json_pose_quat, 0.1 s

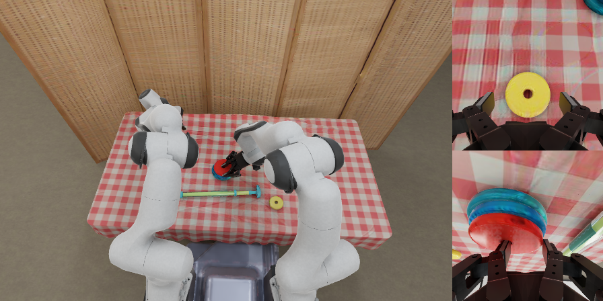R 487 49 58, -10 68 -72, -98 -19 -5, 42. L 690 288 62, 0 -42 -91, -100 -1 0, 85. Camera -182 23 1198, 57 2 -82, 5 -100 1
{"right": {"position": [0.487, 0.049, 0.058], "rotation": [0.252, -0.720, 0.586, 0.272], "gripper": 0.042}, "left": {"position": [0.690, 0.288, 0.062], "rotation": [0.153, 0.693, -0.688, 0.152], "gripper": 0.085}}

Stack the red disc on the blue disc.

{"right": {"position": [0.486, 0.050, 0.056], "rotation": [0.253, -0.722, 0.586, 0.267], "gripper": 0.056}}
